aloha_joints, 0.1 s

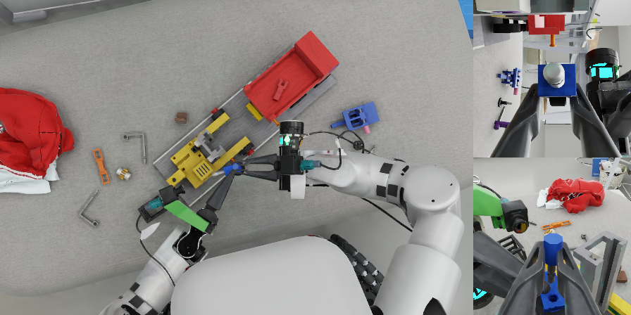R joints -64 -44 97 0 52 12 -32, 262 -17 167, 23 97 -5, 97 -23 2, 9. L joints -18 25 -56 1 -110 -16 -9, 253 6 114, 73 -69 -1, -1 -2 100, 19. Camera 204 9 1023, 9 -3 -100, -22 -97 1
[-0.314, 0.438, -0.972, 0.013, -1.917, -0.274, -0.153, 0.46, -1.108, -0.773, 1.684, 0.003, 0.905, 0.215, -0.555, 0.21]

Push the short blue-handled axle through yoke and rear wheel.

[-0.316, 0.436, -0.972, 0.014, -1.915, -0.272, -0.154, 0.00, -1.108, -0.770, 1.686, 0.015, 0.885, 0.217, -0.565, 0.00]
